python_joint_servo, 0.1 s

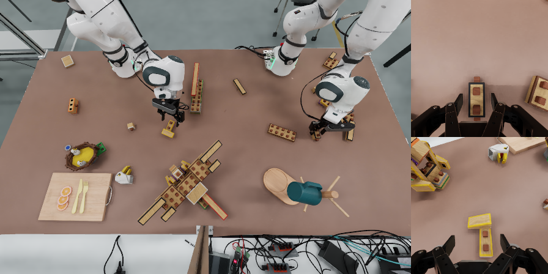R joints 28 19 18 -130 -65 141 125, 434 -185 83, 47 -22 -85, -42 -91 0, 90. L joints 17 18 -7 -147 -36 181 45, 476 656 28, 25 0 -97, 3 -100 0, 59. Camera 827 28 939, -34 -2 -94, 0 100 -2
right.servo_j([0.484, 0.332, 0.321, -2.274, -1.137, 2.460, 2.184])
right.gripper.move(0.090)
left.servo_j([0.290, 0.313, -0.122, -2.569, -0.622, 3.153, 0.780])
left.gripper.move(0.059)

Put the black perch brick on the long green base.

right.gripper.move(0.089)
left.servo_j([0.283, 0.300, -0.118, -2.576, -0.620, 3.148, 0.776])
